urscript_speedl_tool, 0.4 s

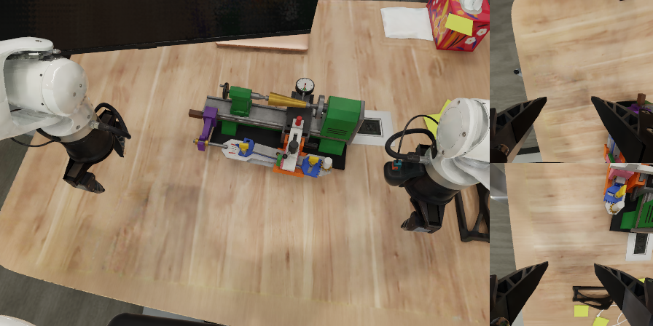R 306 596 230, 0 100 1, 14 -1 99, 79. L -262 597 302, 2 100 0, 28 0 96, 79. Camera 802, 0 88 47, 100 0 0

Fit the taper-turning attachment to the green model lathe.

halt
